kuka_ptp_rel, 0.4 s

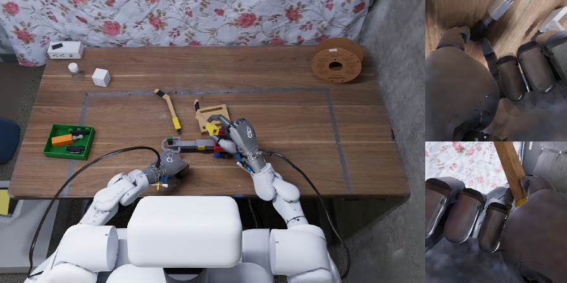R joints -66 -23 -13 -94 -51 46 -36, 457 -19 267, 44 89 -14, -67 23 -70, 12, tips -49 -153 231, -48 -175 232, -23 -145 131, -4 -146 130, 13 -153 123. L joints 75 38 14 -121 70 -18 -21, 386 85 12, 8 -4 -100, 92 -37 9, 19, tips -57 158 216, -58 185 215, -29 158 121, -10 158 117, 5 162 110. Camera -166 -42 1252, 50 1 -87, 1 -100 0

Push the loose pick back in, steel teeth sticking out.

R: GRIP(0.0)
L: PTP_REL {A1 0.40, A2 2.05, A3 -4.05, A4 -2.09, A5 -6.81, A6 -1.40, A7 -2.18}
L: GRIP(23.7)
